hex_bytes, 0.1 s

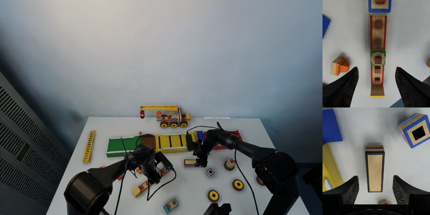R 173 806 403, -25 97 -2, -2 -2 -100, 53. L -63 798 317, 2 100 1, 62 -1 -79, 60. Camera 872, -1 72 70, 100 1 0

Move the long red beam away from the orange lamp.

80080080080080080077782380A80B8077ED7F7616
